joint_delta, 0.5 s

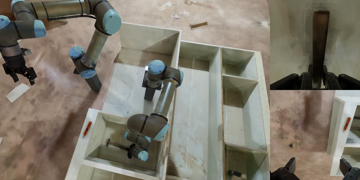R joints 44 -127 111 -96 -70 -42, 375 -370 881, 49 -1 -87, -1 100 -2, 87. L joints 80 -9 89 -172 -116 86, 587 210 68, -4 -44 -90, 99 -11 0, 21. Camera 574 270 1586, -37 -8 -93, -21 98 0

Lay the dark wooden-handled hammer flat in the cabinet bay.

R500500500500500500501 L500506495499500500480
